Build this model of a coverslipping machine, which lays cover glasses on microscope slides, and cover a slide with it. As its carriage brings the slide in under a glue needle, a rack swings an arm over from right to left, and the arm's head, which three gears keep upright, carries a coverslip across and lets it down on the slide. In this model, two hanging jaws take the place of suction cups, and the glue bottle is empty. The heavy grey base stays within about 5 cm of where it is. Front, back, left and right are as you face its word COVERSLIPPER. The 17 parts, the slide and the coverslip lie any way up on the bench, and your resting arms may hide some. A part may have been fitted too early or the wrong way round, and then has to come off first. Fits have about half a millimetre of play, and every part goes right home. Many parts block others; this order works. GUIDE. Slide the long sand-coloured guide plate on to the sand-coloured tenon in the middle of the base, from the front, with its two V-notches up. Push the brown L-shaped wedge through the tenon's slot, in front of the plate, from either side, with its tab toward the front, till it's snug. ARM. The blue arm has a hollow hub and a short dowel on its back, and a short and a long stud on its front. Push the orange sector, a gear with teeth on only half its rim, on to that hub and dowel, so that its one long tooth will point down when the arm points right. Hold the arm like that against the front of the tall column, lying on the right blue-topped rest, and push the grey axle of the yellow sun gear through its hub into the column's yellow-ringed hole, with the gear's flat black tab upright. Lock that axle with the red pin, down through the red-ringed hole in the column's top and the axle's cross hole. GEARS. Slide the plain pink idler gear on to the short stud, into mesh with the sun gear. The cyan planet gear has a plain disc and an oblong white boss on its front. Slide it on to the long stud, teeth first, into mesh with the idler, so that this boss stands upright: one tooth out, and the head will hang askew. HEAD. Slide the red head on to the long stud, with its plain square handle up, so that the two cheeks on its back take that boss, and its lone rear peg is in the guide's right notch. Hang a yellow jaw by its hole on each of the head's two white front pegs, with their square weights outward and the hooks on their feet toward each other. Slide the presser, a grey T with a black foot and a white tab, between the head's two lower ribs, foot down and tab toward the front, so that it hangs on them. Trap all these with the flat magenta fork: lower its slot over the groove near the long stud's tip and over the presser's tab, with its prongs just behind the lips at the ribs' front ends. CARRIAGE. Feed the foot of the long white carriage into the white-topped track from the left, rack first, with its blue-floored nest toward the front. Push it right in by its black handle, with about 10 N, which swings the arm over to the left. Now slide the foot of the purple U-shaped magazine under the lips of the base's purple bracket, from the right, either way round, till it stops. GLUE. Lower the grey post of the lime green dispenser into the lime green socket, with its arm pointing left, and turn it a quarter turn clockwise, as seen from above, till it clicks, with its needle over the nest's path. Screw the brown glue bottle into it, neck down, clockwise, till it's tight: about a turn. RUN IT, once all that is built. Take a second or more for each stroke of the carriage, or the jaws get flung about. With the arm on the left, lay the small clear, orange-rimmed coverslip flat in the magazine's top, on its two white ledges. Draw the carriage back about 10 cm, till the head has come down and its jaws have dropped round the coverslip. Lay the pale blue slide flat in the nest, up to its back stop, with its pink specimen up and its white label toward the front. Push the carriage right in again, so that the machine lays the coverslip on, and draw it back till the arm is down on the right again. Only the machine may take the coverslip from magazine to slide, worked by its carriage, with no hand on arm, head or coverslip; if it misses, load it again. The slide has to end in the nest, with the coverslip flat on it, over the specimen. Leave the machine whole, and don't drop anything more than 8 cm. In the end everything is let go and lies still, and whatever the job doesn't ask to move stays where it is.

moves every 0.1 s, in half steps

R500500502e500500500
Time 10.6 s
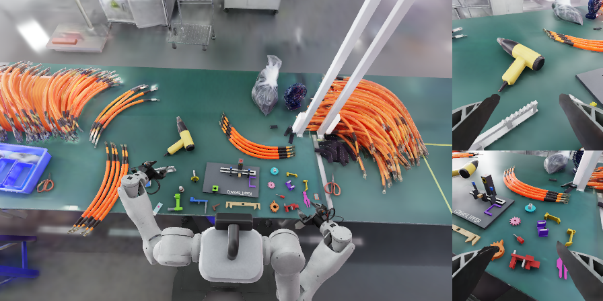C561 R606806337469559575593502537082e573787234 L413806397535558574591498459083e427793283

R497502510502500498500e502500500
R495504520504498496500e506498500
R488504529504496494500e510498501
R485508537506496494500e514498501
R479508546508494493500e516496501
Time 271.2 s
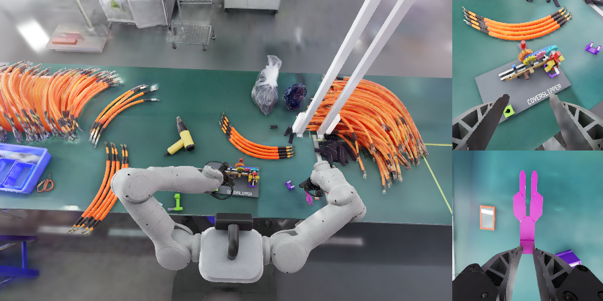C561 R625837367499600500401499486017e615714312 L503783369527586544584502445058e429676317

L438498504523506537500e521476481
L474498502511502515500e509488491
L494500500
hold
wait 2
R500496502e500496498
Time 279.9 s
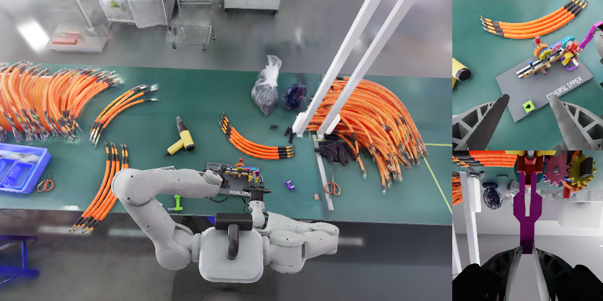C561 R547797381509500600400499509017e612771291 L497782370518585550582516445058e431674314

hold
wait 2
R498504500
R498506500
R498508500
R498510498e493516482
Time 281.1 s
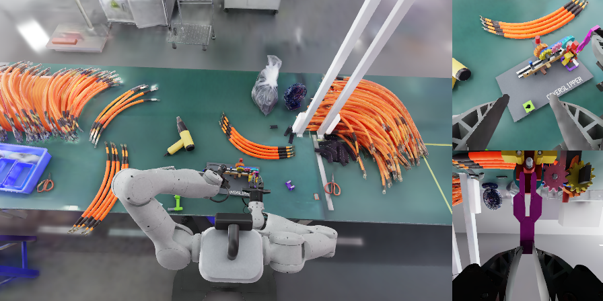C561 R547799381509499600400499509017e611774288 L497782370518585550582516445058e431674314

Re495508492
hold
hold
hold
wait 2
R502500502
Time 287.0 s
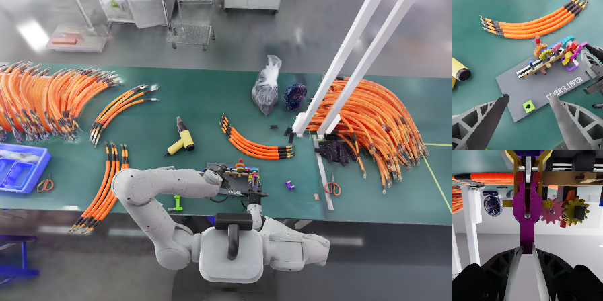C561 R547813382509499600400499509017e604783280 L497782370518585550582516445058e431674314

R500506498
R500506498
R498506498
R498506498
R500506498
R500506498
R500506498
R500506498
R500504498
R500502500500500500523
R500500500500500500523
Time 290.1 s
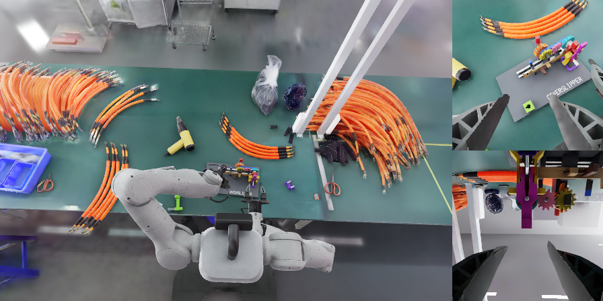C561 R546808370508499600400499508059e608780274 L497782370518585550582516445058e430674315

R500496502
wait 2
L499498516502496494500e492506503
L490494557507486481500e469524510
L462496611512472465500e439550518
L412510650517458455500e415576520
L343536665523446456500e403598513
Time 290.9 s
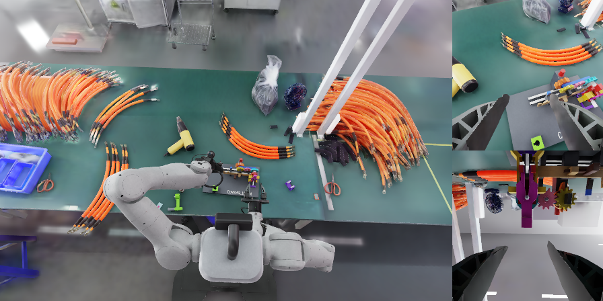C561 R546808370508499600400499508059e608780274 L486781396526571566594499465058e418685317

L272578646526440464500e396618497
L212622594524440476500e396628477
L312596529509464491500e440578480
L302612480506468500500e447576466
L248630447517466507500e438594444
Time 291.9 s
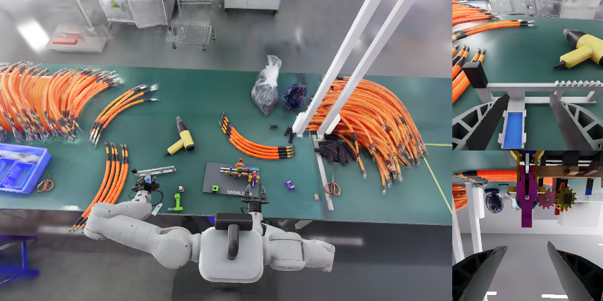C561 R546808370508499600400499508059e608780274 L388829386487549586599499515058e390723299

L465528456496496504500e493514482
L491508491
hold
hold
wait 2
L496502502e500504502
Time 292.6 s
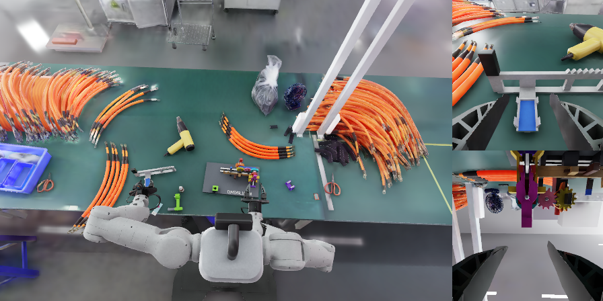C561 R546808370508499600400499508059e607780274 L385831383486550586599500517058e389725297

L493506515e503508512
L490512529500502502500e506516522
L495522536e508524530
L498530532e510528529
L502532524e510528525
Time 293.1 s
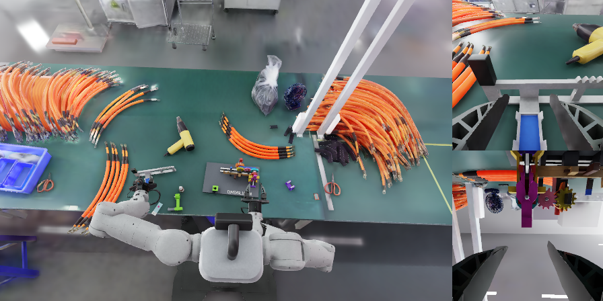C561 R546808370508499600400499508059e607780274 L383834391485549586599501516058e391729302

L503524514498500498500e507520516
L504514504e502510506
L504506500
hold
hold
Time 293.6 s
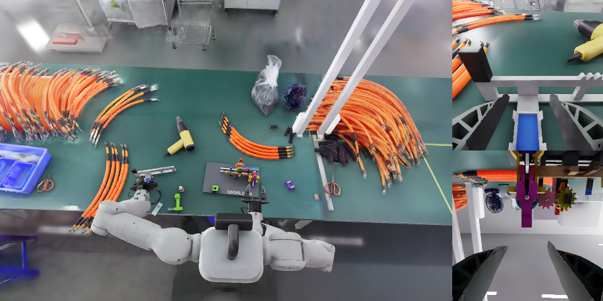C561 R546808370508499600400499508059e607780274 L384836392486550586599500517058e392732304

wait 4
L497510518500500500495
L495520536500500500495
L499522538500502500488
L498524528500502500491
L497518518500500500495
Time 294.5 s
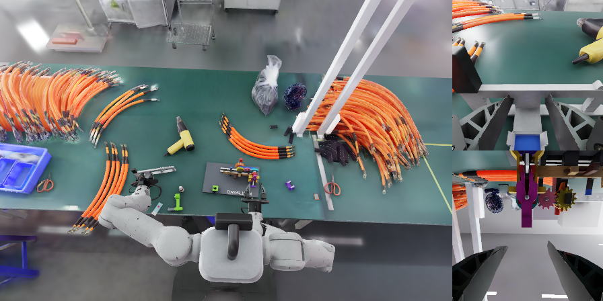C561 R546808370508499600400499508059e607780274 L382840400486549586599499516046e395736311

L499512512
L501508510
L501506508
L500504504
hold
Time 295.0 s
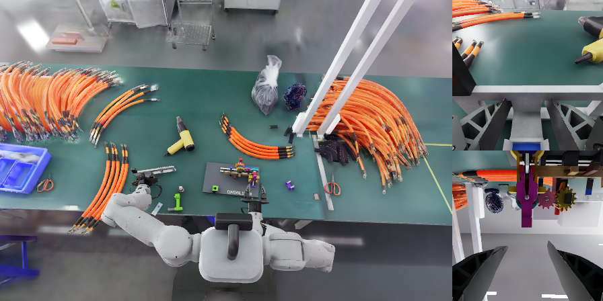C561 R546808370508499600400499508059e607780274 L382842402486549586599500516045e396737313

L500500500498500500460
L502500500500500500460
L500498500500500500468
L500500500500500500468
L500500502500500500468
L500496500
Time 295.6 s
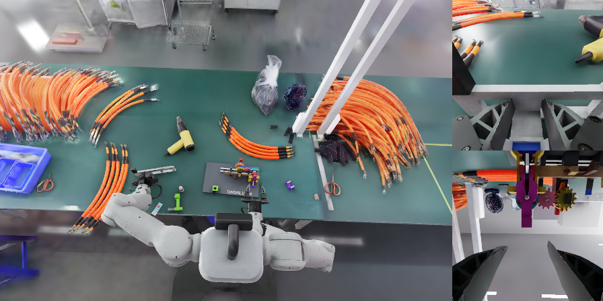C561 R546808370508499600400499508059e607780274 L382842402486550586599500516033e396737312

L500492500
L498454500
L496418500
L495392508
L497388510506498498490
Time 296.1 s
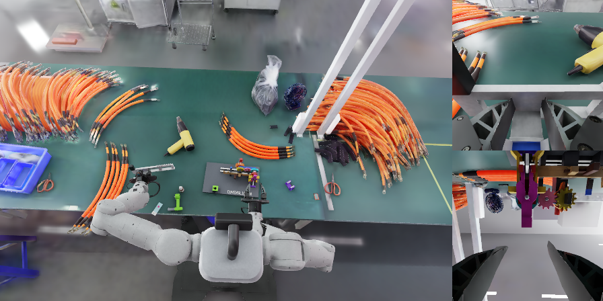C561 R546808370508499600400499508059e607780274 L383828401487552584599501515033e391729303

L497428510506498498490
L495466512506496498490
L500494504
hold
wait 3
L511500507500502502490e503500510
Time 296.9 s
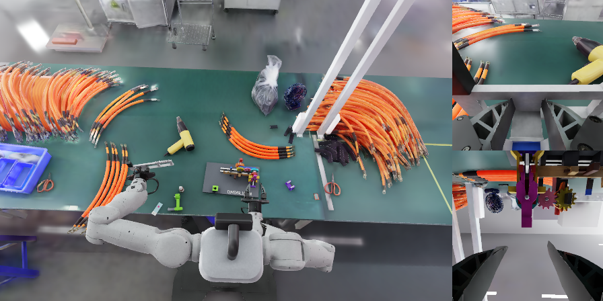C561 R546808370508499600400499508059e607780274 L382821402486550585599500517033e390727298

L542502529501508508490e513498537
L598510553501518512490e525502572
L659530563501526510490e543514599
L708556552498528504490e558534610
L740576525496528498490e567554606
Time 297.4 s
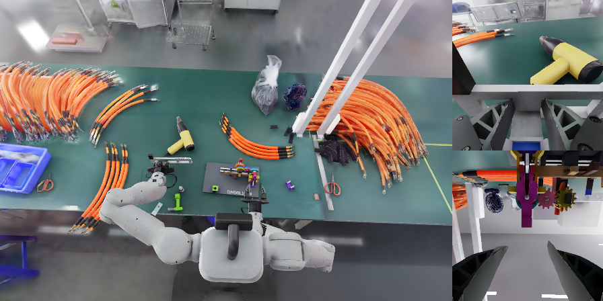C561 R546808370508499600400499508059e607780274 L415827415496547588600507501033e398730316

L742584497495524490490e570566587
L709576477493520486490e563564564
L636554472493512488490e543544535
L557524486498504494490e519520515
L514508495
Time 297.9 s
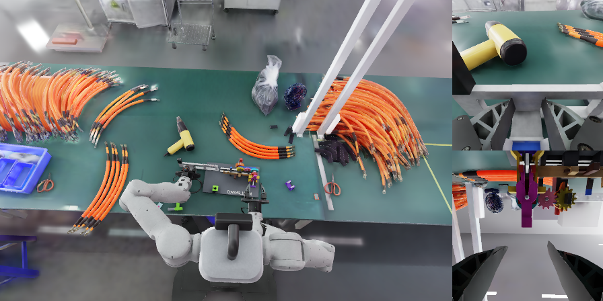C561 R546808370508499600400499508059e607780274 L451839413509550586599500490033e409741328

hold
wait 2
L506500500
L510500499
L514500499
L516500497
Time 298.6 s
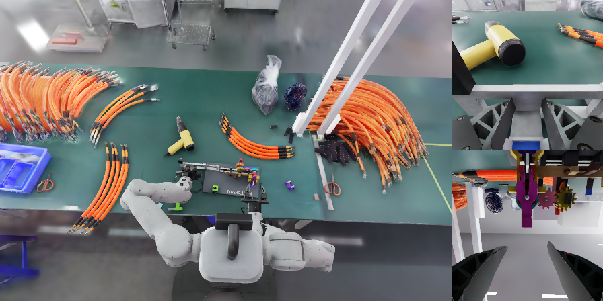C561 R546808370508499600400499508059e607780274 L452839413508550586600500490033e410741329

L510500497
L506500500
hold
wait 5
L504500500
L506500498
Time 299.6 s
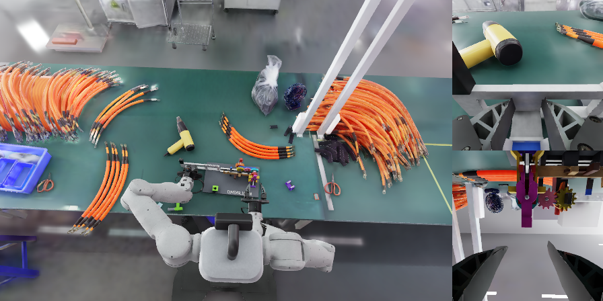C561 R546808370508499600400499508059e607780274 L453839412509550586600500490033e410741329

L508500497
L510500499
L510500499
L508500497
L508500497
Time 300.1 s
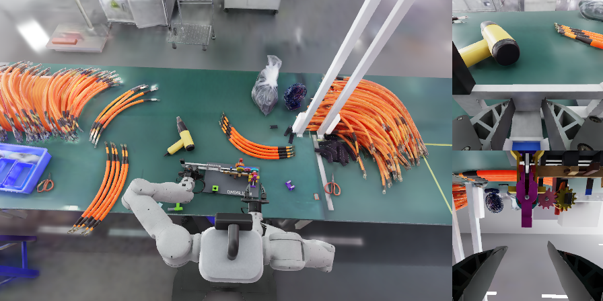C561 R546808370508499600400499508059e607780274 L455839412508550586600500490033e411742330

L508500499
L508500499
L500500500
hold
hold
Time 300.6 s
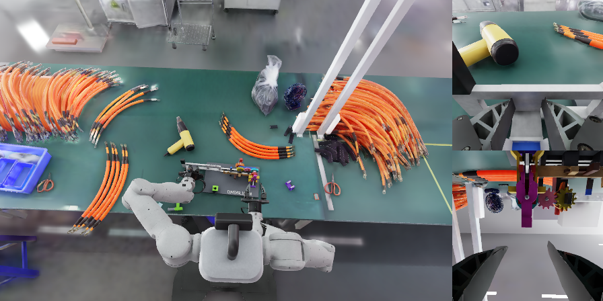C561 R546808370508499600400499508059e607780274 L455839412509550586600499490033e411742330

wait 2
L502500500
L506500500
L504500500
L504500498
hold
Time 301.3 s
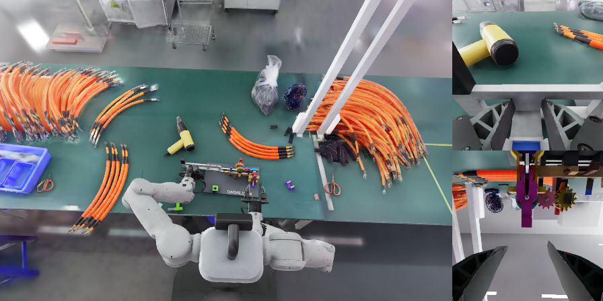C561 R546808370508499600400499508059e607780274 L456839412509550586600499490033e411742330

hold
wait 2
L508500499
L516500499
L516500499
L516500499
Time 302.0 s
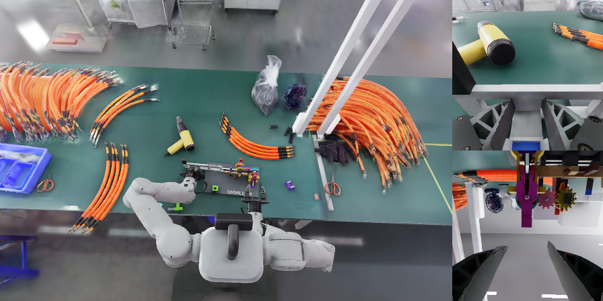C561 R546808370508499600400499508059e607780274 L458839412509550586600500490033e412742331

L518500499
L524500496
L524500496
L514500499
L514500499
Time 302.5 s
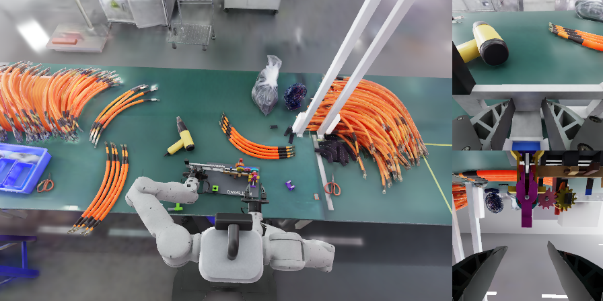C561 R546808370508499600400499508059e607780274 L462839411508550586600500490033e414743332

L518500499
L516500499
L516500499
L518500499
L522500496
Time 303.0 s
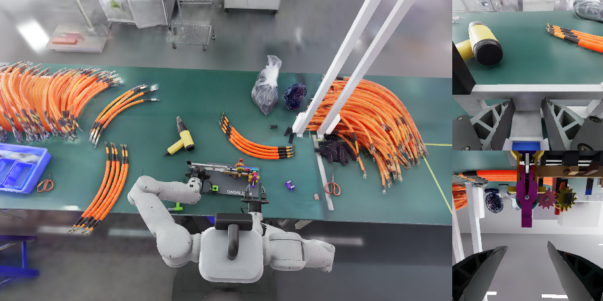C561 R546808370508499600400499508059e607780274 L465839411509550586600500490033e416743334

L522500496
L514500499
L516500499
L518502499
L514500499
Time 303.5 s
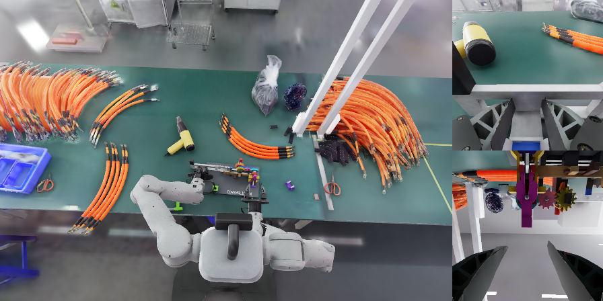C561 R546808370508499600400499508059e607780274 L469839411509550586600500490033e418744335

L514500499
L516500499
L514500499
L512500499
L512502497
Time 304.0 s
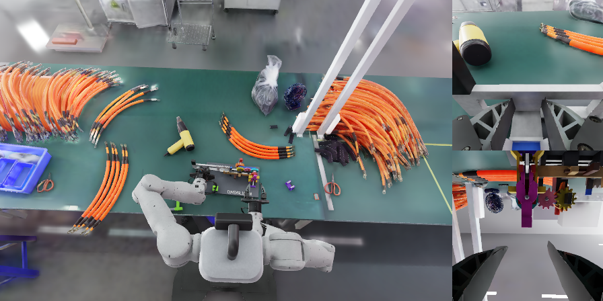C561 R546808370508499600400499508059e607780274 L472839410509550586600500490033e420744336

L516500497
L508500499
L510500499
L510502499
L510502499
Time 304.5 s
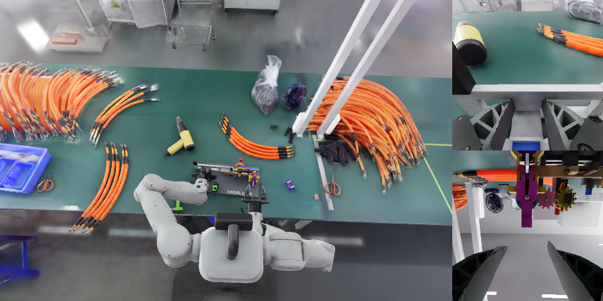C561 R546808370508499600400499508059e607780274 L475839410509550586599500490033e421745337

L508500499
L506500500
hold
hold
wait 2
R504500500e502498498
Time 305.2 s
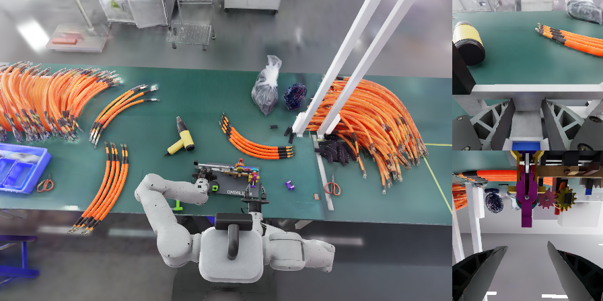C561 R546808370509498600400499509059e608780273 L476839410509550586599500490033e422745337

R512500501498500498500e503496490
R524502500496502496500e509490479
R536504501495502492500e512486471
R544504501493502492500e516480465
R554502500491502491500e519472459
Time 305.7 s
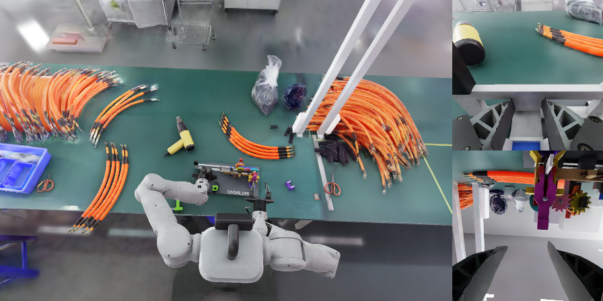C561 R553808371509502600401504509059e610776267 L476839410509550586600500490033e422745337

R556498500493498488500e523466456
R558496500493496486500e525460456
R558494500491496485500e525456458
R552488500491492485500e525450462
R542484499491488483500e526446466
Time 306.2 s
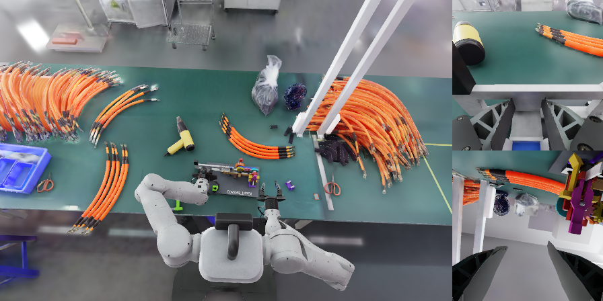C561 R566806372504508600401517503059e616766258 L476839410509550586600500490033e422745337

R534482498491486483500e524444472
R522482498489484485500e523444480
R508482499489482485500e521446488
R496480498491480485500e520450495
R488482497493480486500e516454499
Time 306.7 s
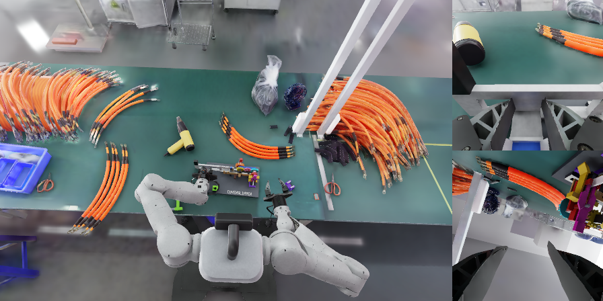C561 R569801372490517598406530485059e622753253 L476839410509550586600500490033e422745337

R482486495493480490500e514460501
R480490495491482493500e512464503
R480492495493484492500e510472505
R482494495496488494500e506480506
R488498497498492496500e504488504
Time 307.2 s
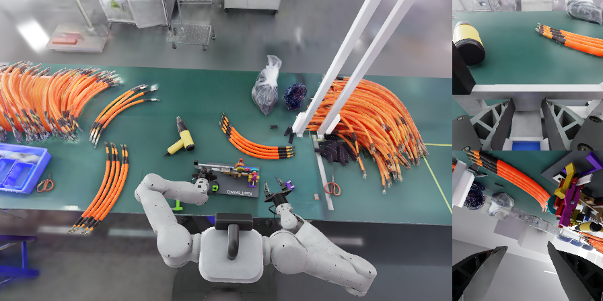C561 R565798371478523595411534471059e624746254 L476839410509550586600500490033e422745337

R494500496e502494502
hold
hold
hold
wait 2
R498502500e500500502
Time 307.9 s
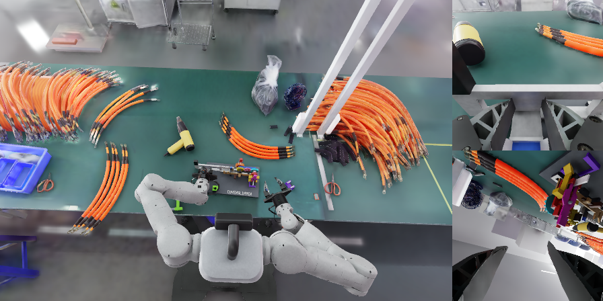C561 R564799370477523594411535470059e624745255 L476839410509550586600500490033e422745337

R496506502498500500500e500502504
R494512504496498500500e501506508
R494522506492496501500e501506512
R493530509490496499500e501508516
R493534511490494497500e501510520
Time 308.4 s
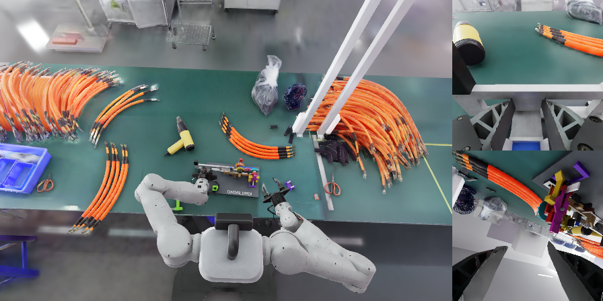C561 R562804371474529592412533464059e625746257 L476839410509550586600500490033e422745337

R491538511488492499500e504510524
R493542513486492499500e504508528
R493544513486492497500e504508530
R495546512486492495500e504506532
R499550510483490493500e504502532
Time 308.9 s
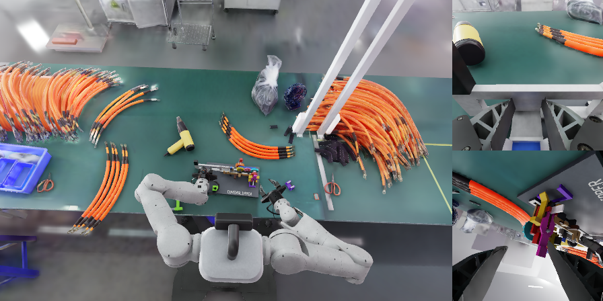C561 R559815373467542585416529453059e625748264 L476839410509550586600500490033e422745337

R507550512481490493500e504498534
R515548511479492493500e504496534
R523546510479494491500e504492532
R533544510479496491500e504488532
R541542509479496491500e504484530
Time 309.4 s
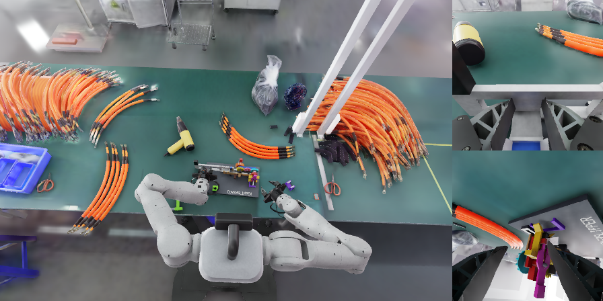C561 R563828375464559572422523442059e627746272 L476839410509550586600500490033e422745337

R551538509479498489500e504482526
R559532508479500489500e504480522
R565524506481502491500e503478518
R573520505481506493500e503476514
R574516503479508493500e503476512
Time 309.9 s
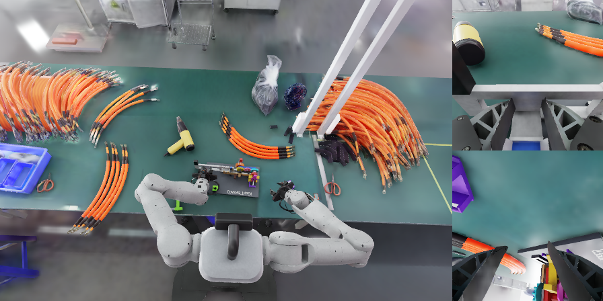C561 R578836374469575559422516439059e628741277 L476839410509550586600500490033e422745337

R576510501482510495500e503478508
R574502501484510497500e502478504
R574502497484512497500e502480500
R570496497486512499500e502482498
R564494496488512501500e502484496
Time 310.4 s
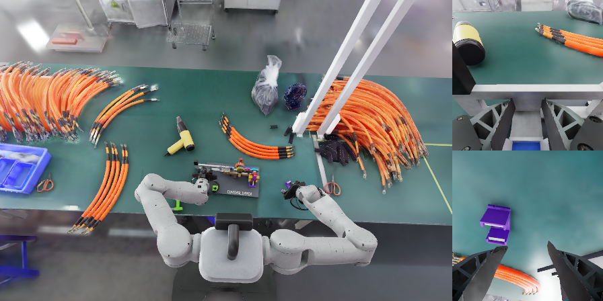C561 R595837373474583549417507445059e628736278 L476839410509550586600500490033e422745337

R558492496490514501500e502486496
R550494495490512503500e502488496
R544492493492510503500e502490496
R538492495494510502500e502490496
R528494496494508502500e500492498
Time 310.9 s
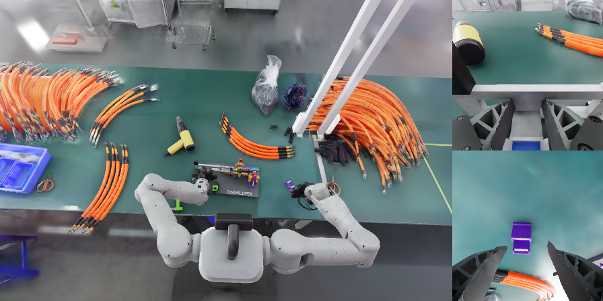C561 R606836371476586545412501452059e628734276 L476839410509550586600500490033e422745337

R522496496496506502500e500496498
R514496499e500496498
R508500499e500498500
hold
hold
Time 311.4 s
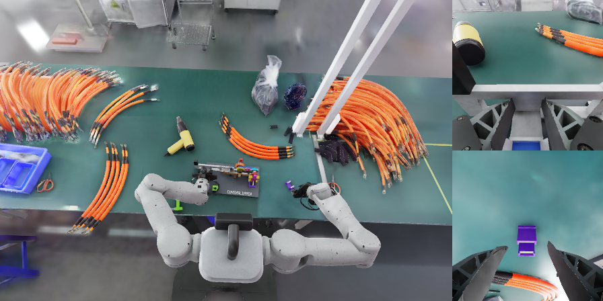C561 R608836370477587544411500454059e628733276 L476839410509550586600500490033e422745337

hold
hold
L498500500500498502523
L498500500500498500523
L500500500500500500519
hold
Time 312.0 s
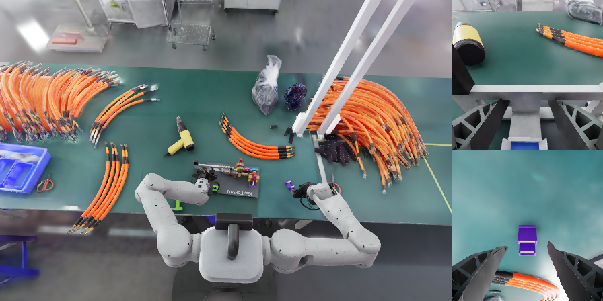C561 R608835371477587544411500454059e628733276 L476839410508550586600500491055e422745337

L497492486
L496484472
L496480466
L496480468
L496472476
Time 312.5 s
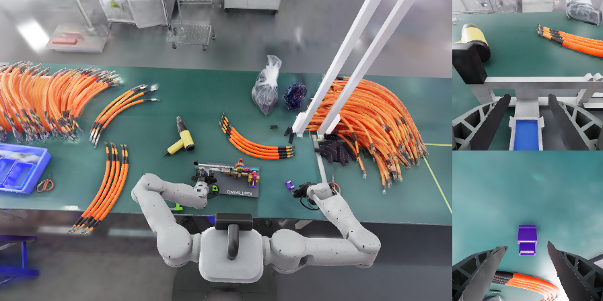C561 R608835371477587544411500454059e628733276 L475835403508550586600500491055e419742336

L499462482
L497456486
L497458486
L497474492
L500490498
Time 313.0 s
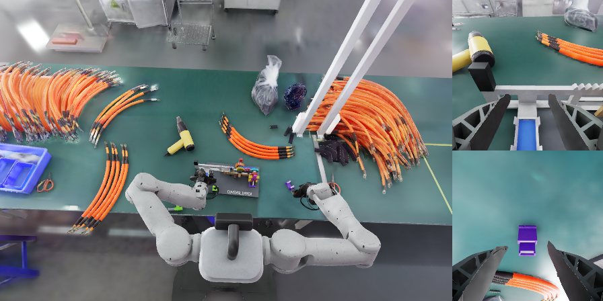C561 R608835371477587544411500454059e628733276 L475827400508550586600500491055e415737334

hold
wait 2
L498494506504504500500e494498496
L495478520516516499500e481496485
L490462529526530500500e464492472
L483458519530540504500e455488461
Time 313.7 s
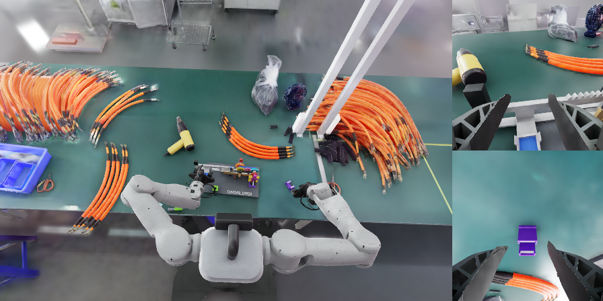C561 R608835371477587544411500454059e628733276 L476821403525537589596502473055e411736331

L480464499529542508500e455488459
L481480485521536509500e461490463
L485490485513524507500e476494474
L490496495506508504500e489498489
L496498500
